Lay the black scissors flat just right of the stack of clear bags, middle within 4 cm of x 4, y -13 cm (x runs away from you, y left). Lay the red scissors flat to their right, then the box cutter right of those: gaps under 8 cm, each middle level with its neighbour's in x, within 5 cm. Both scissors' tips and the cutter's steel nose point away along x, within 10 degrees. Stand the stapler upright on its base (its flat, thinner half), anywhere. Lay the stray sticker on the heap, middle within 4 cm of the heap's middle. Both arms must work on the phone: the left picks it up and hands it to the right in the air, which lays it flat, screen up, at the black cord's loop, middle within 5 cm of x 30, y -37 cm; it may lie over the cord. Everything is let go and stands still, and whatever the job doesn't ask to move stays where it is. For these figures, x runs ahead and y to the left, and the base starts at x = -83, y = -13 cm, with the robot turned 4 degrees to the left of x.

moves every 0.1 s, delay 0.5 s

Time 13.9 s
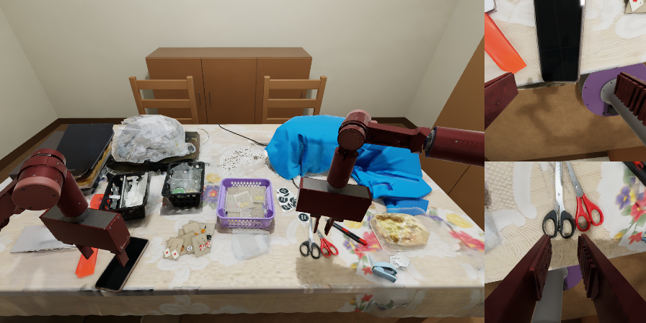C537 R556638353500600500597500477023e636546315 L414638333500600500598500480092e351610291 E500537

B519505500
B514503500
B510502500
B505502500
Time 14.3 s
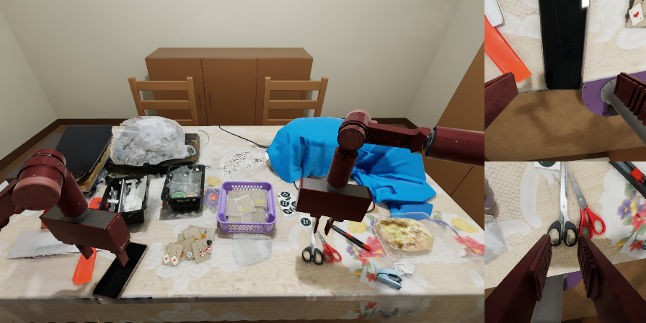C537 R557638352500600500597500477023e637546314 L415638331500600500598500480092e352610289 E500537

hold
hold
hold
hold
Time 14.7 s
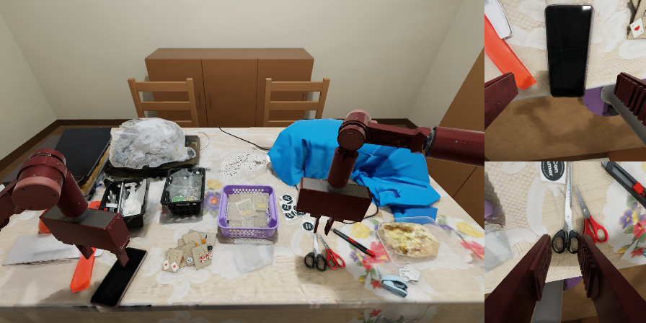C537 R552643348500600500597500477023e633551309 L410643328500600500598500480092e347615286 E500537

R503508502
R506515504
R506518504499501500500
R506519504
R503515502
R501511500
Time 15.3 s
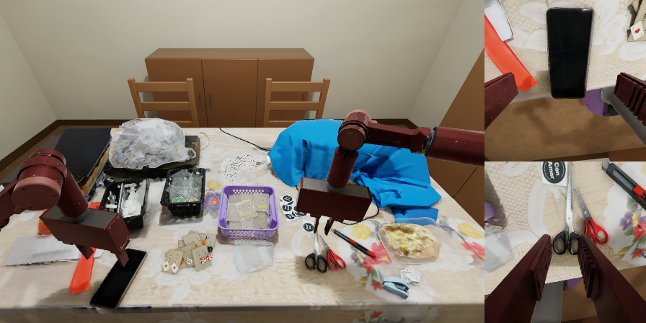C537 R554634355500600500597500477023e635542318 L412634334500600500598500481092e349605292 E500537

R500506500
hold
hold
hold
